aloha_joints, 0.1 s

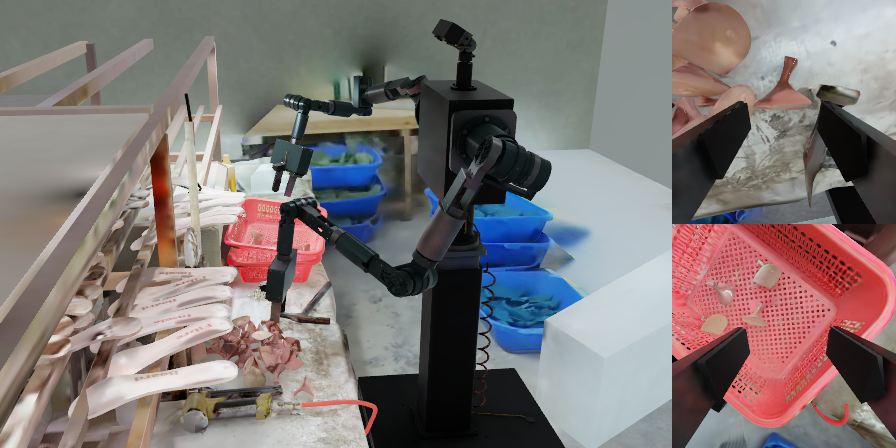R joints -37 26 42 -112 75 83 9, 469 -390 211, 30 18 -94, 53 -85 0, 64. L joints -114 -100 135 -85 -7 103 -33, 500 146 45, 12 -3 -99, -25 -97 0, 54. Camera 516 1775 882, -10 -93 -34, -99 10 0
[-1.983, -1.737, 2.361, -1.491, -0.116, 1.792, -0.573, 0.67, -0.641, 0.453, 0.733, -1.951, 1.318, 1.443, 0.149, 0.79]

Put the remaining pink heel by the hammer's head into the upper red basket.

[-1.978, -1.731, 2.359, -1.488, -0.118, 1.775, -0.567, 0.67, -0.641, 0.453, 0.733, -1.951, 1.318, 1.443, 0.149, 0.80]
